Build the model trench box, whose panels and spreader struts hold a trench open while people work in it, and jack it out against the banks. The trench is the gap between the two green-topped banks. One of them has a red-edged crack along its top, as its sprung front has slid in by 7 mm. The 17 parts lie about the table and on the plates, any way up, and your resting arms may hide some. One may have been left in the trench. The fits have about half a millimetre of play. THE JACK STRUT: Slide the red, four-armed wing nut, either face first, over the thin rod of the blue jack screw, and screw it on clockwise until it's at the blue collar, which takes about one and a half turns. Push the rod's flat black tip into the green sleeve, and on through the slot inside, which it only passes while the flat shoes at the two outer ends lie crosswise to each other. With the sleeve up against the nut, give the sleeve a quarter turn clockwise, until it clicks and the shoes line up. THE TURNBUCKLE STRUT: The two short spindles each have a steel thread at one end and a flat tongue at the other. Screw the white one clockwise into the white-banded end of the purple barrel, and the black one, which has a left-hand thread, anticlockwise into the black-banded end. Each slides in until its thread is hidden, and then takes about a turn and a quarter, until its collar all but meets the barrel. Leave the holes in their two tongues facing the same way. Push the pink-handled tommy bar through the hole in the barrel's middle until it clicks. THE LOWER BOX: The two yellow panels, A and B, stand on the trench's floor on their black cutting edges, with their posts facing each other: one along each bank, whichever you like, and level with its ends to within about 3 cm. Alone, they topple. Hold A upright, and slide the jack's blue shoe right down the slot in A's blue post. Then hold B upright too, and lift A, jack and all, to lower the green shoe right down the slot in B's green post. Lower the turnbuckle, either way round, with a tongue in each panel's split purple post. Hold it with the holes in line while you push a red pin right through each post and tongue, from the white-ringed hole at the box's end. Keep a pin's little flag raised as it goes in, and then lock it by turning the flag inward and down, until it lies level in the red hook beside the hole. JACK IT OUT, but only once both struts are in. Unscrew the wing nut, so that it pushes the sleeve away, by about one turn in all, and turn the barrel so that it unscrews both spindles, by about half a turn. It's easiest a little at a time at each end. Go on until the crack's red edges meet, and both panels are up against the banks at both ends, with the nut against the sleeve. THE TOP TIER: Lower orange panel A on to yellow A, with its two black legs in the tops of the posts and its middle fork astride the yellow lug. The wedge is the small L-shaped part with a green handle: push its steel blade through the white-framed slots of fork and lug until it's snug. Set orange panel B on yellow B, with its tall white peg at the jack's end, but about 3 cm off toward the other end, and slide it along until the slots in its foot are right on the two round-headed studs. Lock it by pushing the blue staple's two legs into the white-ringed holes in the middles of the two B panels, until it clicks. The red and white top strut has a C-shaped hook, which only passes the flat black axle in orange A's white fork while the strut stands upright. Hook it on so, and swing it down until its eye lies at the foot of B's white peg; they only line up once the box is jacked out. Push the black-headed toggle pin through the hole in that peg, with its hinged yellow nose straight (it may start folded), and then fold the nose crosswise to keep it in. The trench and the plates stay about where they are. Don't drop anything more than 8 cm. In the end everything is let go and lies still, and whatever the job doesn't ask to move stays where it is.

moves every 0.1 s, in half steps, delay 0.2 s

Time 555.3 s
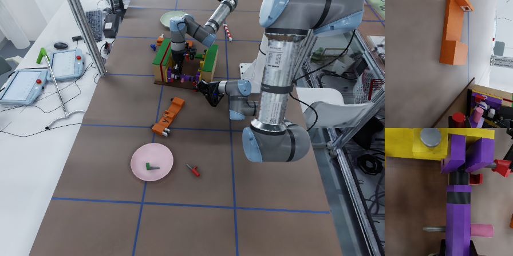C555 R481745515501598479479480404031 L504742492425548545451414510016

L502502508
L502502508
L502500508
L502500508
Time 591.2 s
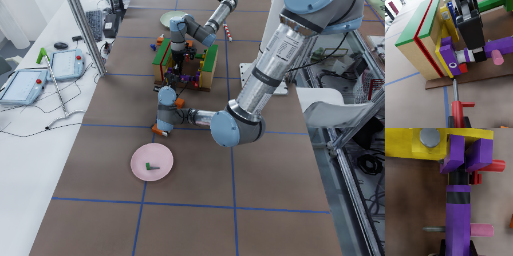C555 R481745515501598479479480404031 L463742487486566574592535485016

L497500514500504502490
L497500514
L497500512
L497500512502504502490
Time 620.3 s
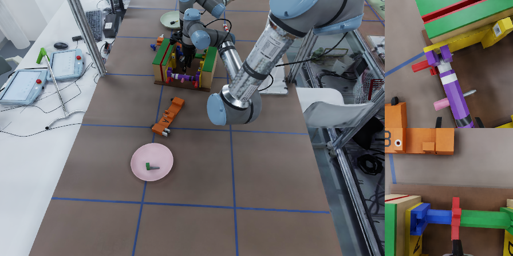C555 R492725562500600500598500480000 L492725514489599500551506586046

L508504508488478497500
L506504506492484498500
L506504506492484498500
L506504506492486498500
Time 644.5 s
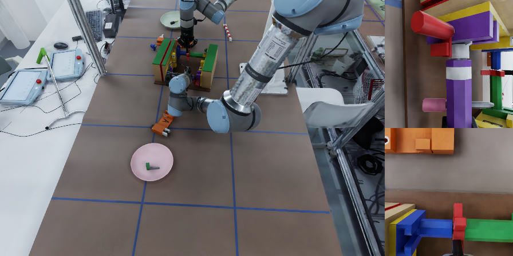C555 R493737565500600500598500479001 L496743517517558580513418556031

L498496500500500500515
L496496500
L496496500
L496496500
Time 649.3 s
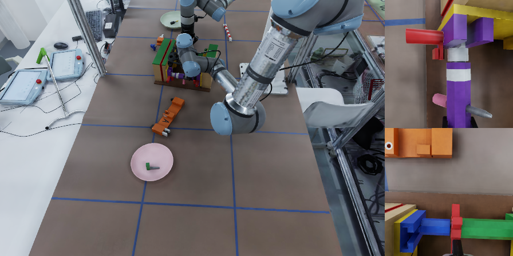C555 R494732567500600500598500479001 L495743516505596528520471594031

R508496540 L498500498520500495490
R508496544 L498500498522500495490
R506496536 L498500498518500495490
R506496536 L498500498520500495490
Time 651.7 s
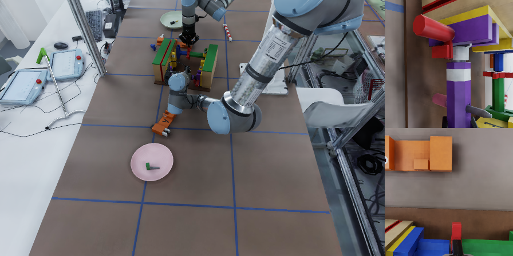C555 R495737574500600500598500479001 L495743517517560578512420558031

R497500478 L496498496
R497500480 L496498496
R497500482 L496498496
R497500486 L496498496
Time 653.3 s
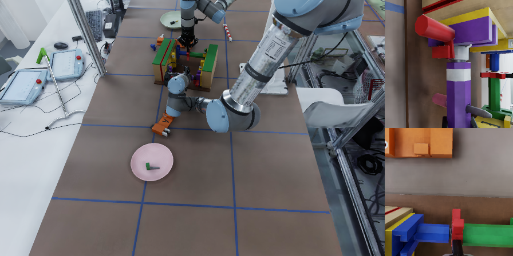C555 R494737567500600500598500479001 L495742517517557580512418556031

R500500490
R500500492
R500500494
R500502496
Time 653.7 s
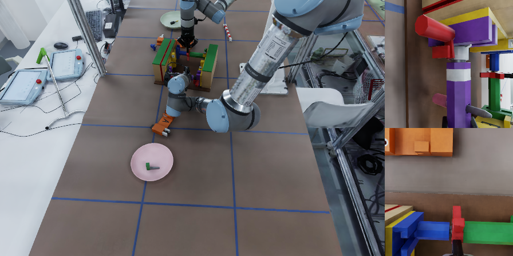C555 R493737566500600500598500479001 L495742517517557580512418556031

hold
hold
hold
hold
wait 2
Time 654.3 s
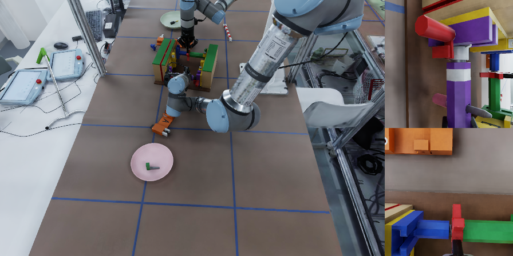C555 R493737566500600500598500479001 L495742517517557580512418556031

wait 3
L500500500500500500515
L500500500500500500515
L500500500500500500515
L498500500500500500515
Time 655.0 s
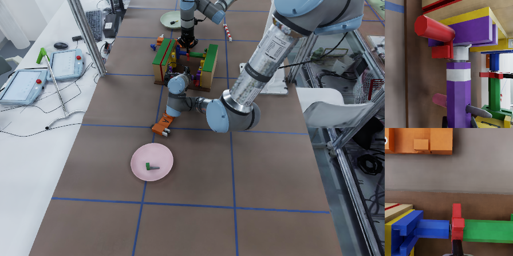C555 R493737565500600500598500479001 L495742517517557580512418556031

L498500500500500500515
hold
hold
hold
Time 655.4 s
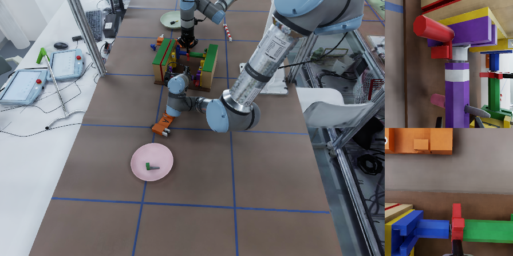C555 R493737565500600500598500479001 L495742517517557580512418556046

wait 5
L502502500494500502500
L504504502486500503500
L504506502480502505500
L506508500476502505500
L508508500476502505500
L508506500466502506500
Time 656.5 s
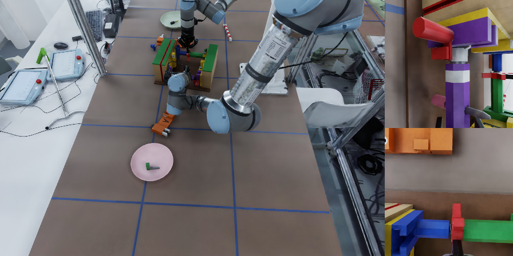C555 R493737565500600500598500479001 L495743517517559579512420558046

L508506498456502508500
L508506498448500510500
L506506496442500511500
L506506494439500513500
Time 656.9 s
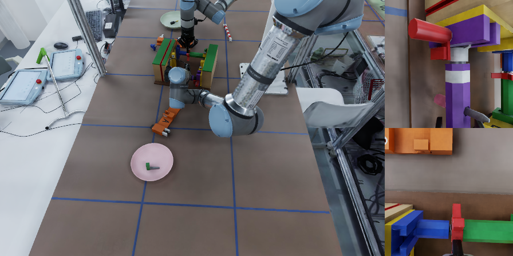C555 R493737565500600500598500479001 L495743517515571569515429569046

L508506492437502513500
L508504490437502513500
L508504490437502513500
L508500492437502513500
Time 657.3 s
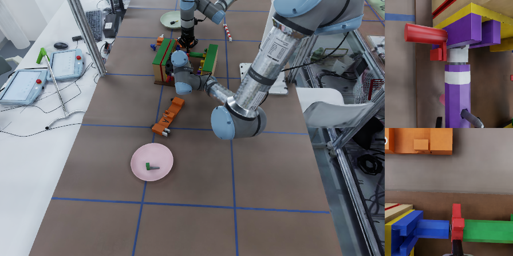C555 R493737565500600500598500479001 L495744517511586549518449584046

L506500492437502513500
L506498494452500510500
L506498496466500506500
L508498498482500503460
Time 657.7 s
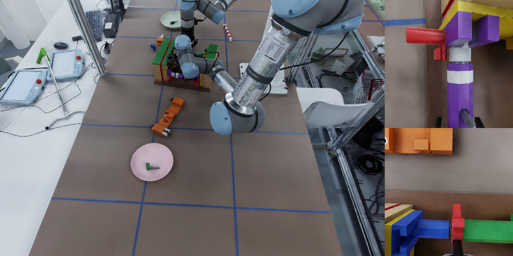C555 R493737565500600500598500479001 L495745516506597525520474594046

L506500500490502500460
L506500502496502500460
L506500502
L504500502500500500462
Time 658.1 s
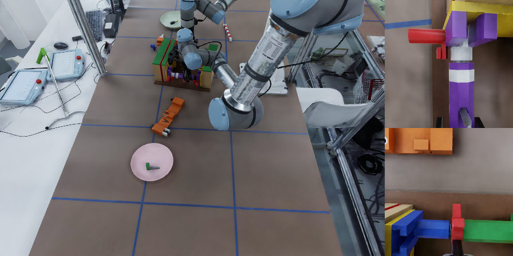C555 R493737565500600500598500479001 L495744515504599515520485597046

L504502500500500500469
L504502500500500500469
L502502500500500500469
hold
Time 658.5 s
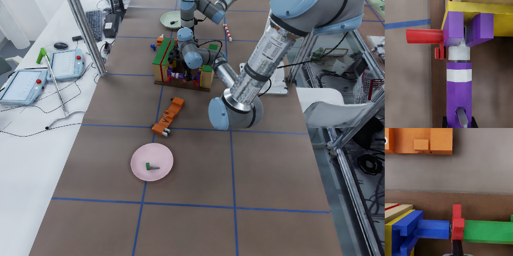C555 R493737565500600500598500479001 L495744516504599514521486597031

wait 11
R500488500 L502500500506500498490
R500476502 L500500500512500495490
R502464502 L500500502518500495490
R502462502 L500500500520500495490
R505470512 L500500500522500495490
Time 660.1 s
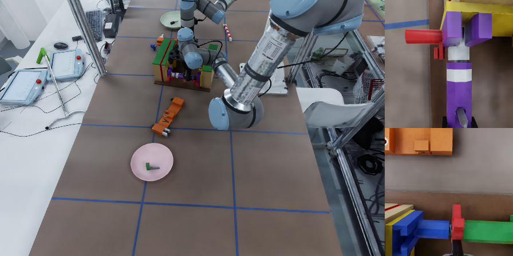C555 R493736566500600500598500479001 L495744516504599515521484596031

R505478524 L500500500524500495490
R508486534 L500500500526500493490
R508494534 L500500500522500495490
R508496536 L500500500522500495490
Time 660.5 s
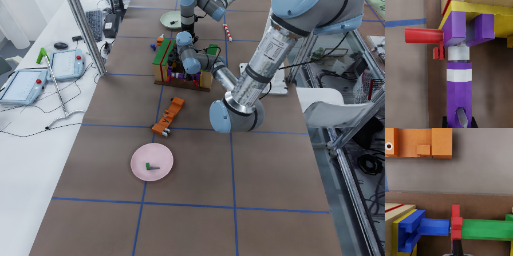C555 R494732567500600500598500479001 L495744516505597524521476595031

R508496538 L500500500522500495490
R510496542 L500500500524500495490
R508498534 L500500500520500495490
R508498536 L500500500522500495490
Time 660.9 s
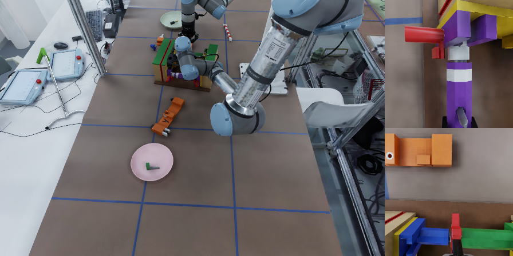C555 R494732571500600500598500479001 L495744517507595531521468592031

R508498538 L500500498522500493490
R510498542 L500500498524500493490
R508498536 L500500498520500495490
R507506532 L500500498526500493490
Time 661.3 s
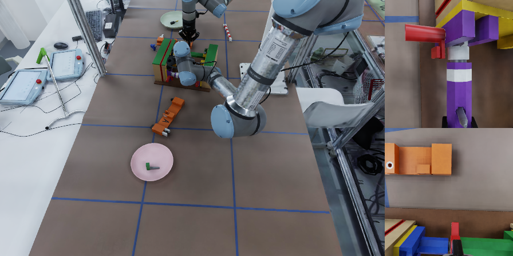C555 R496731576500600500598500479001 L495744517509591541520458589031

R505514526 L500500498530500493490
R505526518 L500498498534500492490
R502534510 L500498498538500492490
R502532506 L500498496530500493490
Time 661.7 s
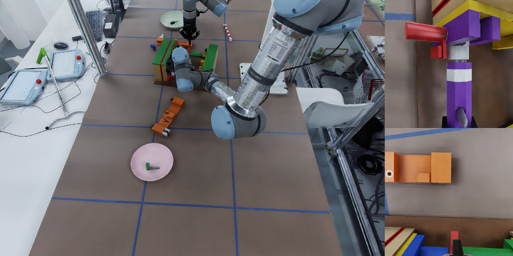C555 R496732580500600500598500479001 L495744517511586550519449584031

R500528494 L500498496532500493490
R499520486 L500498496534500492490
R497512474 L500498496536500492490
R494506464 L500498496536500492490
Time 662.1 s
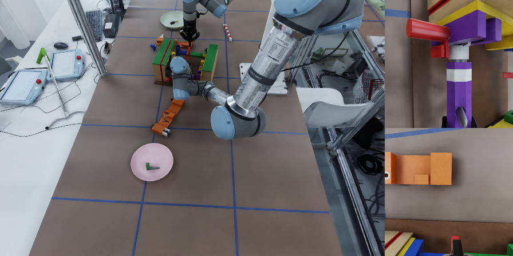C555 R496735581500600500598500479001 L495744518513579560517439577031

R494504462 L500498496532500493490
R494502462 L500498496528500493490
R494502466 L500498496526500493490
R495502468 L500498496524500495490
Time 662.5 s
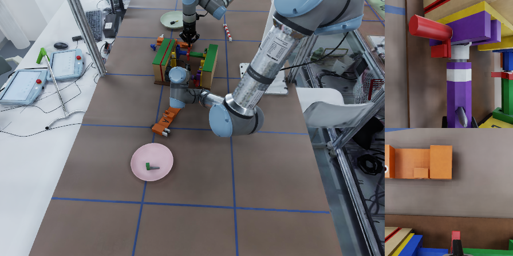C555 R496736577500600500598500479001 L495743518516568572515426566031

R495502470 L500498496522500495490
R497502472 L500498496516500495490
R497500474 L500498496510500498490
R497500476 L500498496506500498490
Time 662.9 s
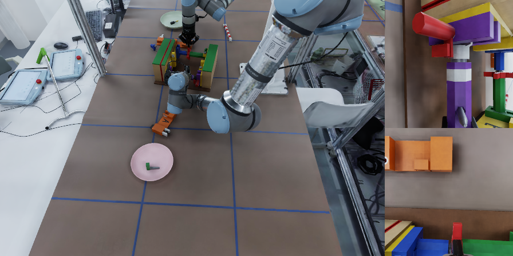C555 R495736574500600500598500479001 L495743518517560578513420559031

R497500478 L500498496
R497500480 L500500496
R497502482
R499502484
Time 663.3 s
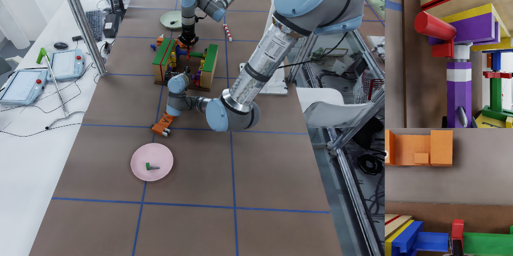C555 R494736571500600500598500479001 L495743518518557580512418556031

R499502486
R499502486
R499500486
R499500488
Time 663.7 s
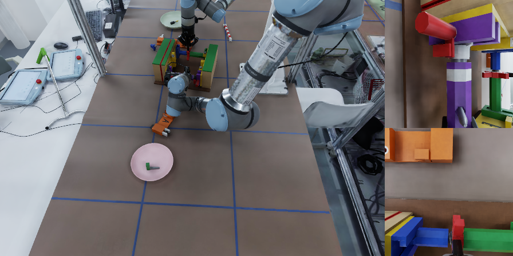C555 R494736569500600500598500479001 L495743518518557580512418555031

R499500488
R500502490
R500502490
R500502490
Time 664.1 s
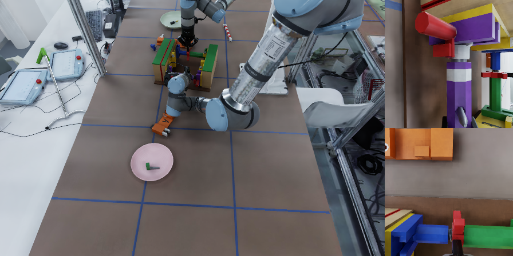C555 R494736568500600500598500479001 L495743518518557580512418555031

R499502488
R501500488
R501500488
R502500490
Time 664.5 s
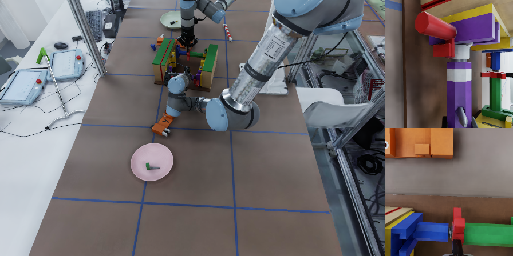C555 R493737567500600500598500479001 L495743518518557580512418555031

R500502490
R500502492
R500502494
R502502494
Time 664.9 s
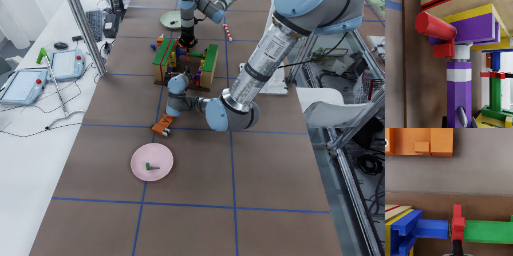C555 R493736566500600500598500479001 L495743518518557580512418555031

R502500496
hold
hold
hold
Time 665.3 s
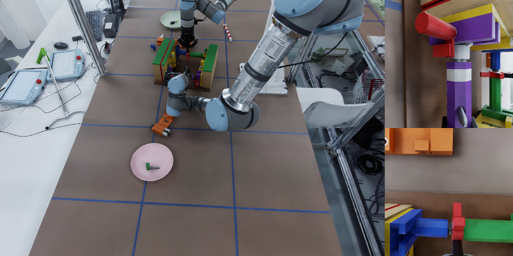C555 R493737566500600500598500479001 L495743518518557580512418555031

hold
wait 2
L500500498500502500515
L500500498500502500515
L500500496500502500515
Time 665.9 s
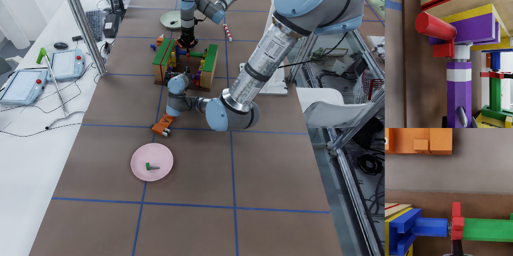C555 R493737565500600500598500479001 L495743518518557580512418555031

L500500496498500500515
L500500496498500500515
hold
hold
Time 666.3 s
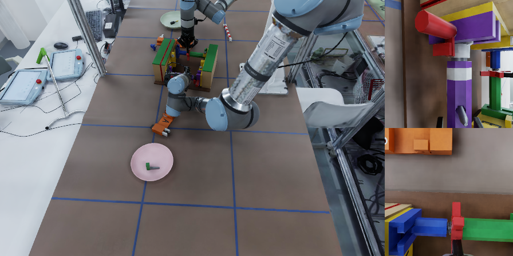C555 R493737565500600500598500479001 L496743518518557580512418555045

hold
hold
hold
hold
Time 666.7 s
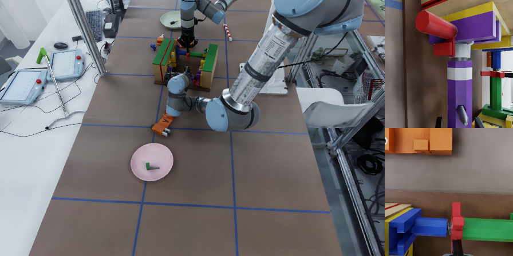C555 R493737565500600500598500479001 L495743518518557580512418556046

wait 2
L502500502494500502500
L502502504486500505500
L504504504478500505500
L506506504474500505500
L506506502462500508500
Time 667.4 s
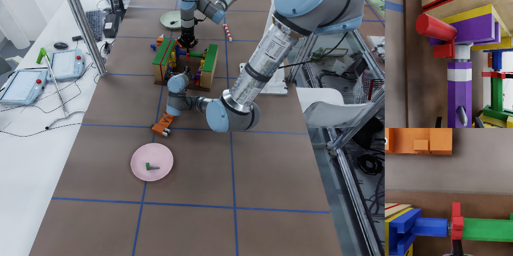C555 R493737565500600500598500479001 L495743517517559579513419558046

L508506500454500508500
L506506498446500510500
L506506496442500511500
L508504494439502513500
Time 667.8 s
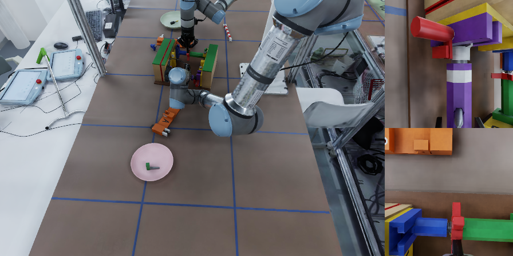C555 R493737566500600500598500479001 L495744518515570569515429569046

L508504494439502513500
L508504492437502513500
L508502492436502511500
L508500496438502511500
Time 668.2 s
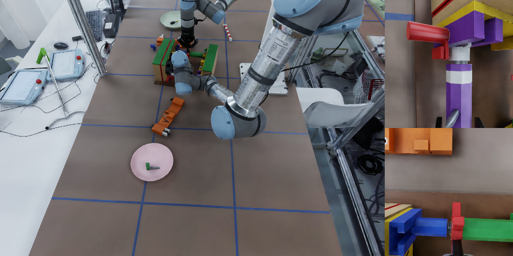C555 R493737565500600500598500479001 L495744518511584553518446582046

L508500496438502511500
L508498498452500508500
L506498498468500507500
L506498500482500505460
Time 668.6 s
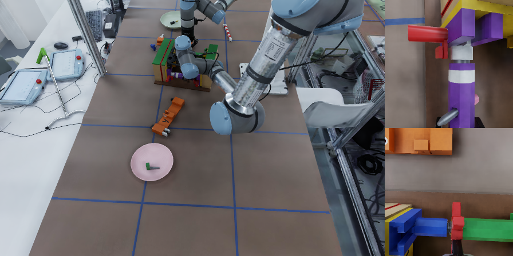C555 R493737565500600500598500479001 L495745516506596526520473594046

L506498502490502502460
L506498504496502500460
L506498506
L504500504500500500462
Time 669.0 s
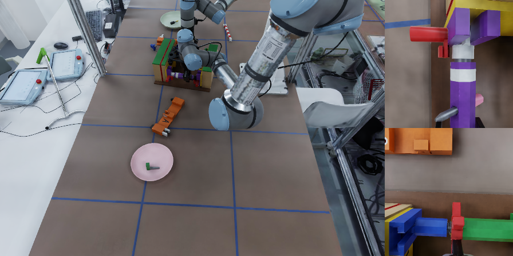C555 R493737565500600500598500479001 L495745516504599516520484597046

L504502502500500500469
L504502502500500500469
L504502502500500498469
hold
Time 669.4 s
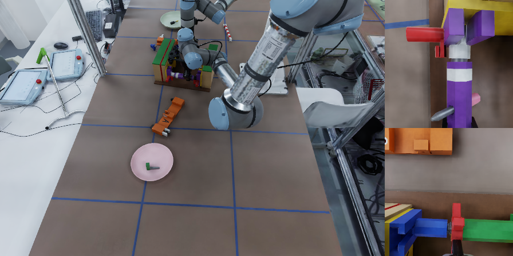C555 R493737565500600500598500479001 L495744516503599515521485597031

hold
hold
hold
hold
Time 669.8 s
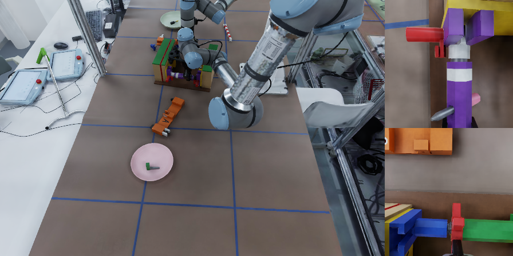C555 R493737565500600500598500479001 L495744516503599514521485597031

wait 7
R500488500 L502502500506500498490
R500476502 L500502500512500497490
R500466504500502500500 L498502500516500495490
R500464502 L496502500516500495490
R503470512 L496502500516500495490
R505478524 L498502500518500495490
R508486534 L498502498518500495490
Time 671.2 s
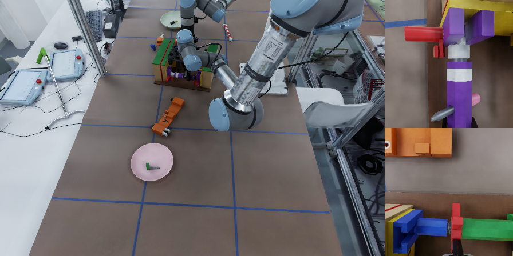C555 R493734566500600500598500479001 L495744517504598518521481596031

R508494534 L498502498516500497490
R508496538 L498502498518500497490
R508498540 L498502498518500497490
R510496544 L498500498520500495490
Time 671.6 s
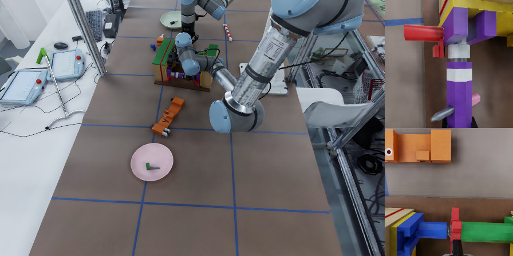C555 R494732569500600500598500478001 L495744517506597525521474594031

R508496538 L498500498516500495490
R508496540 L498500496516500495490
R508498540 L498500496516498495490
R510498544 L498500496518498495490
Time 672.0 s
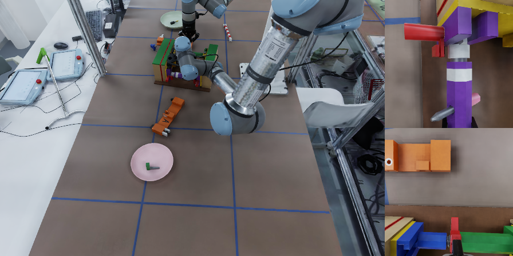C555 R495731574500600500598500478001 L495744517508594533520467592031

R508498536 L498502496516498497490
R507506532 L498500498520500495490
R505514528 L498500498524500495490
R503526520 L498500498528500495490
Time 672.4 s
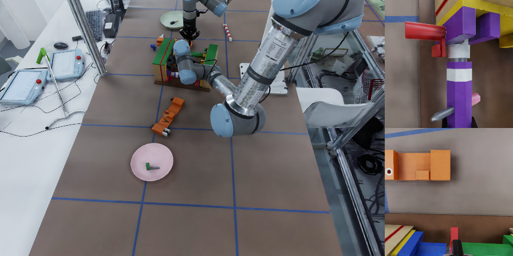C555 R496731579500600500598500478001 L495744518509592539519460590031

R503534512 L498500496530500493490
R500532506 L498500496524500495490
R500526496 L498500496524500495490
R497518486 L498500496526500495490
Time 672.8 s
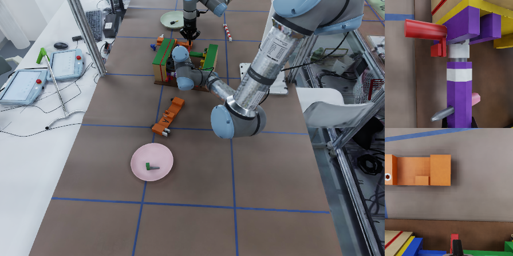C555 R497734581500600500598500478001 L495744518511587548519451585031

R497512474 L498500496526500495490
R494506466 L498500494528500495490
R492504464 L498500494524500495490
R492502464 L498500494522500495490
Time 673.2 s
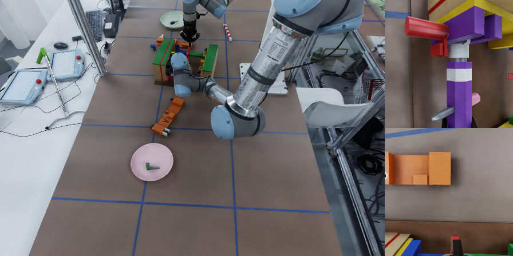C555 R496736580500600500598500478001 L495744518513581557518442579031

R492502466 L498500494520500495490
R495502468 L498500496518500495490
R495500470 L498500496518500495490
R497500472 L498500494512500495490
